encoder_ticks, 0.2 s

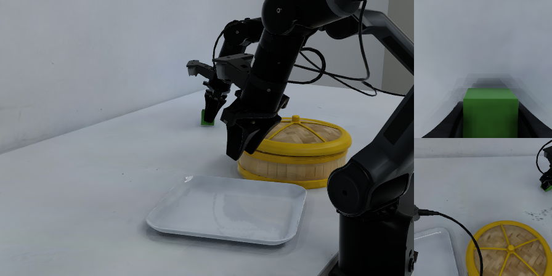R joints 5 138 -123 8 60 -25, 554 -207 24, 26 15 -95, 48 -87 0, 31. L joints -21 58 -36 8 50 -16, 214 242 119, 36 -4 -93, 13 99 0, 32. Camera -192 984 387, 51 -81 -29, -85 -53 0
2110,3617,646,2138,2728,1768,31,1814,2712,1633,2134,2612,1870,32

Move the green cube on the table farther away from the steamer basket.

2107,3625,629,2141,2734,1763,20,1814,2712,1633,2134,2612,1870,32
